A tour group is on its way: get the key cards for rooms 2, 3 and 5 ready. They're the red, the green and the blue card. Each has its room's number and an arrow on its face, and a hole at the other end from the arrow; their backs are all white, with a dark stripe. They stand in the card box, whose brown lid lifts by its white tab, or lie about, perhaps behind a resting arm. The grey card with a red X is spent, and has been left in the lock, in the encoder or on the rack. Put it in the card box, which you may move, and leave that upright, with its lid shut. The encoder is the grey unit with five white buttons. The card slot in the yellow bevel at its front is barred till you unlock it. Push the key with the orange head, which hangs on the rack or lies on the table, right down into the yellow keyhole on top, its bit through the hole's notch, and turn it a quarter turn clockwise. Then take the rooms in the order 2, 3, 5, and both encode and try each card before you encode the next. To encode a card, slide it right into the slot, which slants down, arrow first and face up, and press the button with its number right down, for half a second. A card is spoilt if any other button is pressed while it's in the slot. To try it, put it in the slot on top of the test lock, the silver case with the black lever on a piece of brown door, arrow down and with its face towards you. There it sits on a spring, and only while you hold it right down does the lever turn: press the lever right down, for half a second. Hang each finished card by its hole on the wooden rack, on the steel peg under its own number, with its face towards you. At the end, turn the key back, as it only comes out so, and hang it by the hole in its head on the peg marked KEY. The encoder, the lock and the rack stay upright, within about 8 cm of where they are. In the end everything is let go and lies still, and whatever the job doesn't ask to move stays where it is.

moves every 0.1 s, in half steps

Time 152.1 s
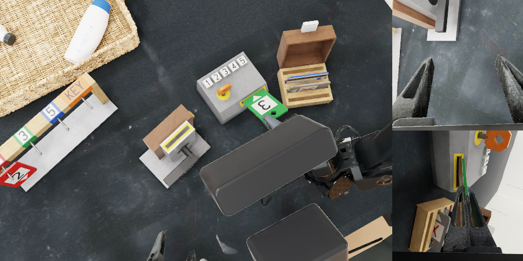C578 R530682295453556568469417547004 L488672237512565575569549447067

R511492488499500497497
R510492490
R504492493
R502494497
hold
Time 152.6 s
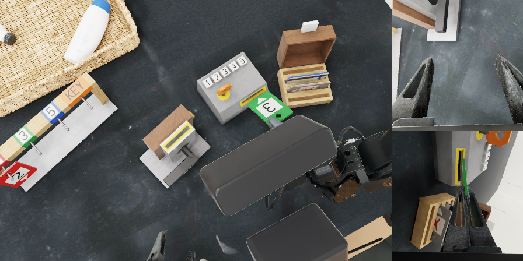C578 R532681294454557568468418547004 L488672237512565575569549447067

hold
hold
hold
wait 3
R499494502495508504496 L506498506499496493500
R499488506492514509496 L510494510500490484500
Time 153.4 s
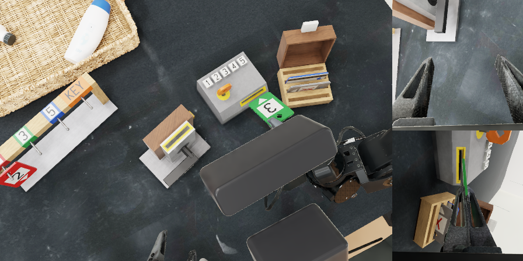C578 R532680294455558568472418550004 L488671237513565575572546448067

R496478511487518516496 L514492517500484475500
R497474517483524518496 L517492523499480469500
R495472522484526521496 L518494526497478469500
R494472524484526521496 L519496524498478471500
R494478524483526518496 L519494524499480469500
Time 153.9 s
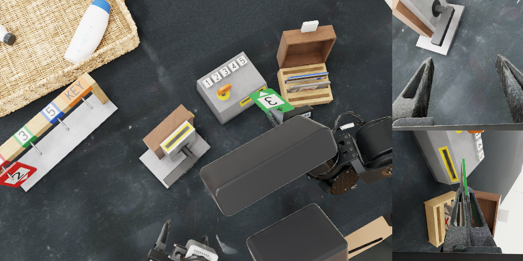C578 R531675297460560569498424565004 L492668243517561577590523463067

R494478524483528518496 L520494525499480469500
R494480524483528518496 L518496526499478469500
R492480523483526518496 L519498527497480469500
R492482523483526518496 L519498527497480469500
R491484525483526518496 L518498529499480469500
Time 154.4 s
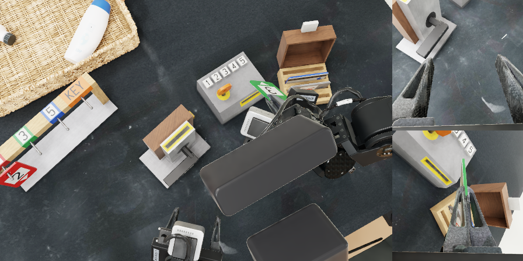C578 R529669303465565568528438573004 L497666249520557580598493480067

R491486525482526515496 L518498529499480469500
R491486525482526515496 L519498527499480469500
R489488524484526516496 L519498527499482469460
R489490524484526516496 L519498527499482469460
R491492525482526515496 L517498528500480470470
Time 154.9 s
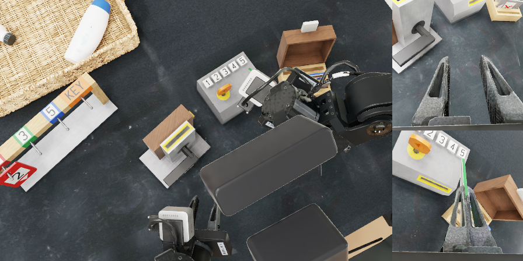C578 R528665309470570565555457572004 L501664256521551584593464498031

R491490525481528517497 L519500527500480470489
R490490526483528518496 L519500527499480469500
R488492525484526516496 L521502528499482469500
R490492526484526516497 L521500528500482468500
R489492524482526515497 L519500527500482468500
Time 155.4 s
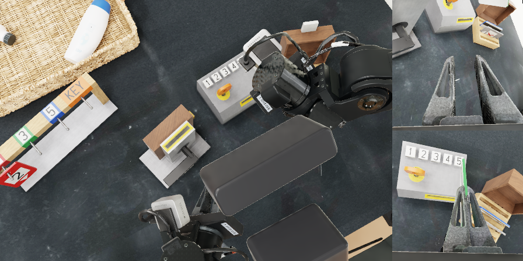C578 R526662314473575560577480560004 L505663263520544587577438513024

R491490525482528515496 L519500527499482469500
R489490524484528516497 L518500529499480469500
R489492524484526516496 L520500530501480469500
R490492522483526518497 L518502529501482469500
R493494521485522515496 L518504529500482468500
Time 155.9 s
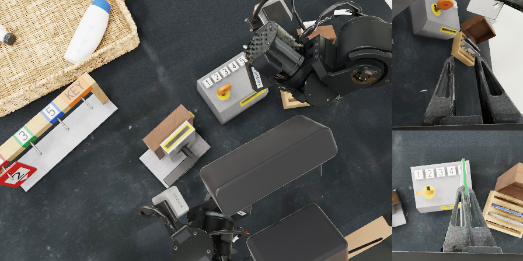C578 R524659320474580554591502541004 L509661269517538591552418524024

R493496517488518509496 L518502529500482468500
R496500511494510503496 L518502529501480469500
R495504504 L518504529500480470500
R497506501 L518506529500482470500
R500504500 L517504530501482469500
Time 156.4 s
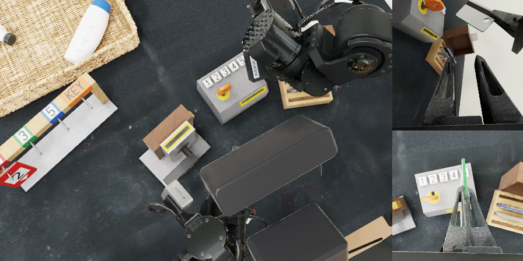C578 R523658321474581553593507535004 L512660276512532594520407529024

L517504530502482467500
L517506530501482469500
L518508529501482469500
L516506529501480469500
L516508529501480469500
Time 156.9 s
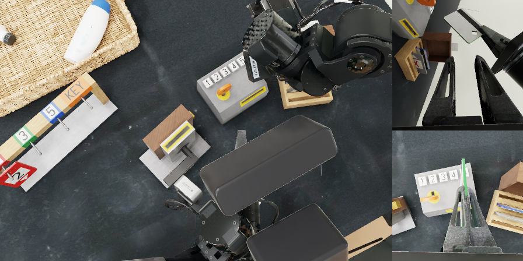C578 R523658321474581553593506535004 L515659283505527596485405528024

L518508529502482467500
L518508529502482467500
L517508528503480470500
L517506528503480470500
L518510526504482468500
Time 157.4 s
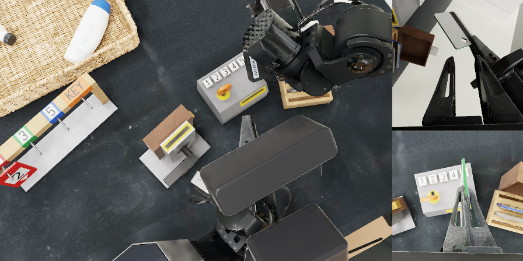C578 R523659321474581553593506535004 L519659289496524597453414519024

L518508526504482468500
L516510525504482468500
L519508524504482468500
L519508524504480468500
L520506522506480469500
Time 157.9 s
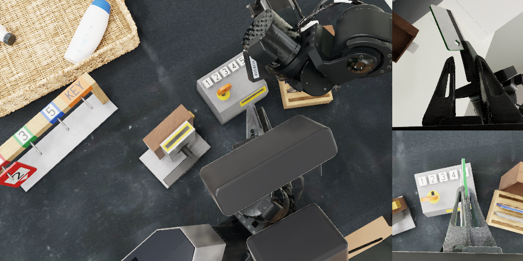C578 R523659321474581553593506535004 L522659295486522596427432505024

L521508521506482469500
L521510521504482468500
L522508519504482468500
L522506519506482469500
L524508518506484469500
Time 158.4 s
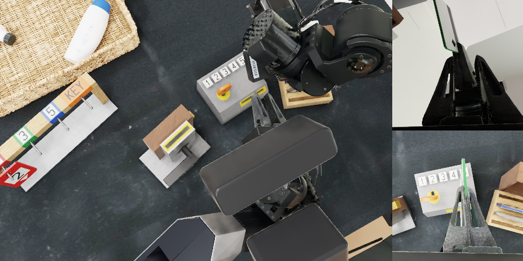C578 R523659321474581553593506535004 L524659300476523594410457487024

L523510520506484469500
L521510521506482469500
L516512520507484472500
L514512519505488480500
L509512517504490484500
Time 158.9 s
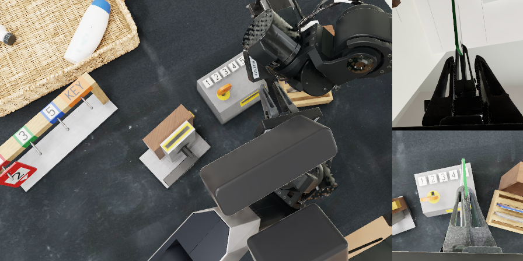C578 R523659321474581553593506535004 L528660305469524592405482473024

L507510513504492489500
L502512513503492490500
L501512514501492489500
L500512516501492489500
L500508512501494494500
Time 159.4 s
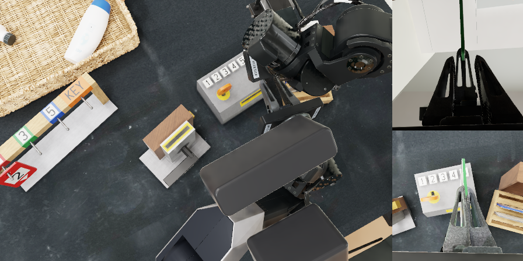C578 R523659321474581553593506535004 L528661308465525591406492466024

L502508505
L502508501
L502506501
L500506500
L500504500
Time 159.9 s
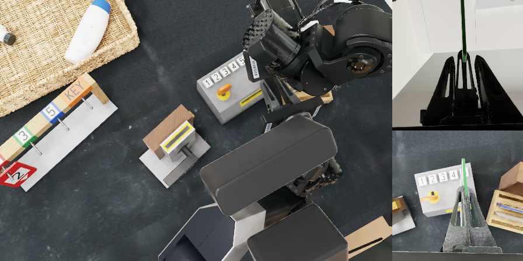C578 R523659321474581553593506535004 L528661308465525590406493466024

hold
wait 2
L494502510501498498500
L490502517500494496500
L489500519499494497500
L495498513
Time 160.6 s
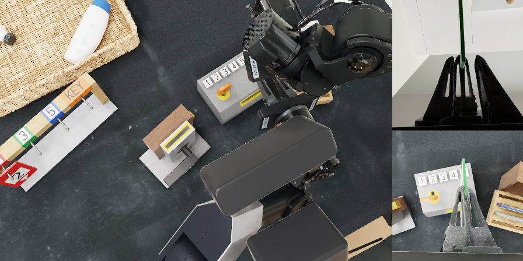C578 R523659321474581553593506535004 L526662311463526589407494463024

L496502511
L498506512
L498508512
L500508512
L500504509
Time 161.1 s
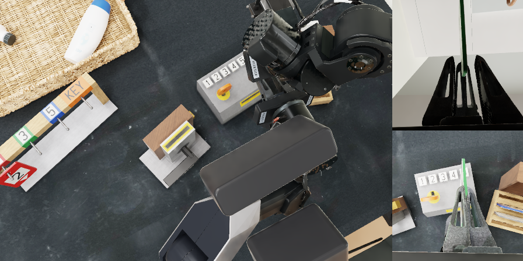C578 R523659321474581553593506535004 L526664314462526589408494462024

L499502506
L501498503498502499476
L502498501500502500476
L499494502500500500489
L502496501
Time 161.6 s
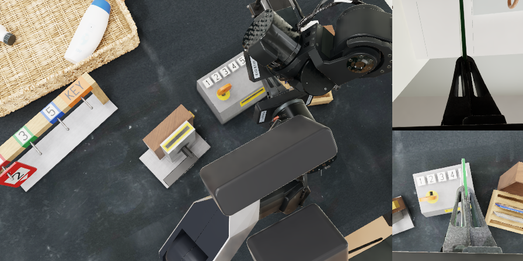C578 R524659322475581553593506535004 L526665314463527589407494463004

L500494500
L500496500
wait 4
R498500499500500500514
R498500499500500500509
R500502500500500500505
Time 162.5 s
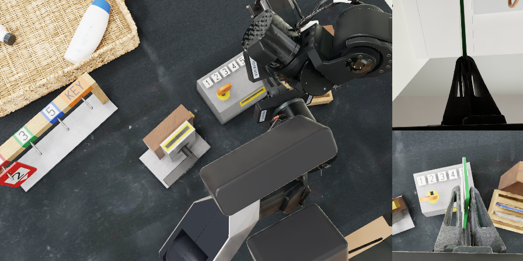C578 R523659321475581552593506535013 L526664314463527589407494463004

hold
hold
hold
R504492497
R505486491
R507472483
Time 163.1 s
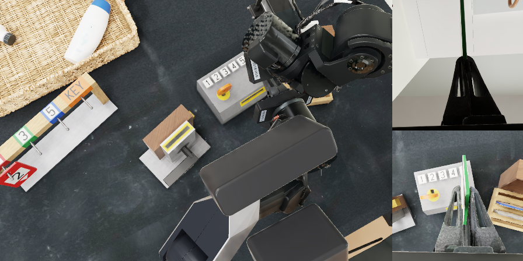C578 R524658320475581552594506535012 L526664314463527589407494463004

R511460476
R514454487502500501487
R516454500500498500487
R523446508 L489496496496506503497
R529436509 L479490493492512502497
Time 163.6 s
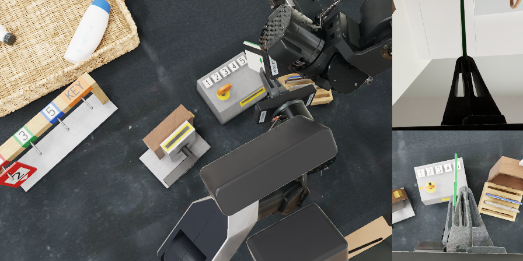C578 R529646319476582552593505535000 L526665313465528589406492466004

R521450507 L473484494493510501497
R515462506 L449470492493516501497
R517468503 L437470485488526500497
R508478502 L420468476485530503497
R499492502 L413460472488528500497
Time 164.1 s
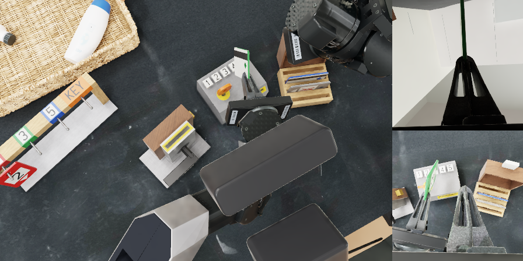C578 R534637320475581553593507535000 L516663310485538591401487490004

R497502498 L421470465488528500497
L430482461488530500497
L446488458488530500497
L454492459487528499497
L471490458485528498497
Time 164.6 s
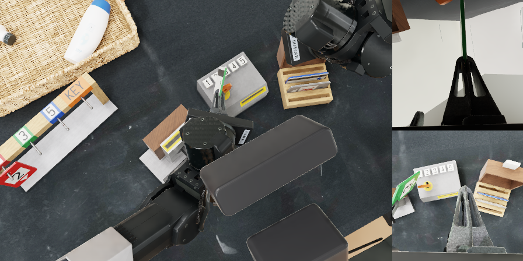C578 R534637320475581552593506535000 L505662301511550586403487520004

L478488458482528499497
L483480456482528499497
L484472459483526497497
L480464457482526495497
L477462455481526496497
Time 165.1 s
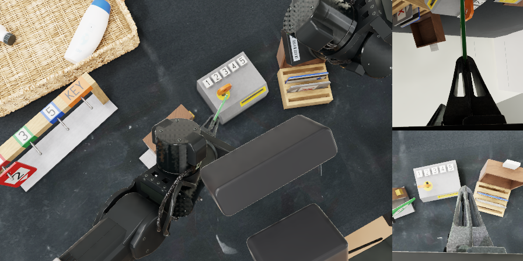C578 R534637320475581552593506535000 L504661288533565568412495548004

L467456456482526499497
L462452458484528500497
L450460474489524503497
L447470489494518506497
L452480496496512507497
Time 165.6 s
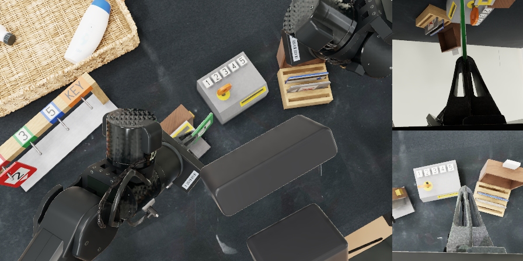C578 R534637320475581552593506535000 L494653280544574551425499566004

L466488499497510505497
L473494503498506503497
L477498503496504503497
L480502503495504504497
L482502504498504503497
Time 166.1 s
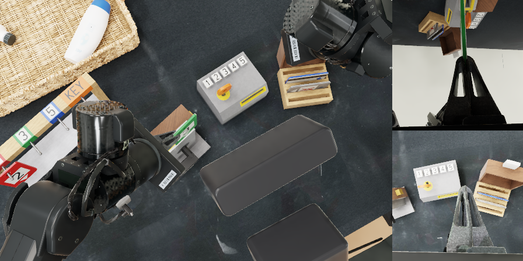C578 R534637320475581552593506535000 L487651280545576547429498570004

L485502503498504503497
L485502503
L486502504496502503497
L489502503
L495502504
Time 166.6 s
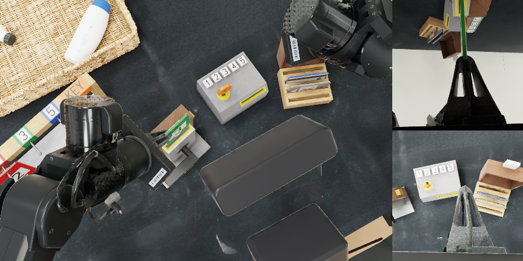C578 R534637320475581552593506535000 L484651280544578545430498572004

hold
hold
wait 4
R499506490504498500500 L498506499498502499497
R496512479510496499500 L499514497
R486530467512484495500 L497516496
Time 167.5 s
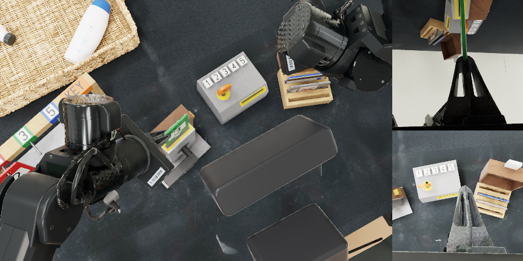C578 R532640317475579556592503538000 L484653280545578543431500573004

R476540461515476494500 L498514495
R470552467514470492500 L497514496498500499497
R466556479509466491500 L498514495
R482536492505480496500 L497510494
R492538489506486497500 L499512493
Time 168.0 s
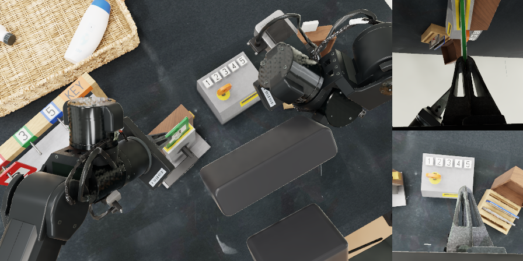C578 R524651311466576556580493559000 L484657280545578542431500572004

R488550477511478497500 L498512495497500501497
R492550477509480496500 L499512493
R500548468509484496500 L500516496
R500548459513484498500 L499522493
R501554448514480496500 L499524493
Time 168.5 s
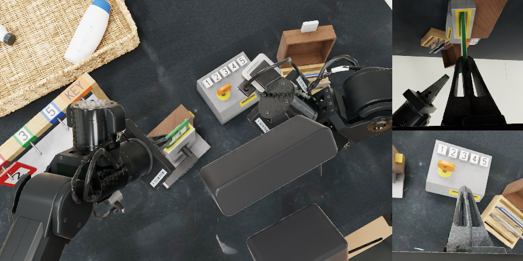C578 R521663303459571557569483570000 L484661280545579542431501572004

R494548442517480494500 L499524493
R484538438520482493500 L499526493
R479534443517482494500 L499522493
R470532442518482489500 L500518496
R461526442518484487500 L500518500501500498497
